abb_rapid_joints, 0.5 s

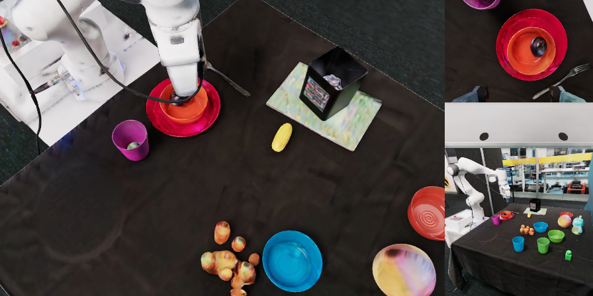R joints 13 -34 -8 -148 -2 118 2, 372 34 206, 2 4 -100, -77 63 1, 79. Camera 749 -270 775, -31 34 -89, 74 67 0
MoveAbsJ [12.6,-33.9,-7.9,-148.3,-1.8,117.6,1.6], vmax, fine, tool0;
g_MoveTo 78.7;

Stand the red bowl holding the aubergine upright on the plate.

MoveAbsJ [11.3,-32.8,-6.6,-146.9,-3.8,115.7,2.8], vmax, fine, tool0;
g_MoveTo 80.0;
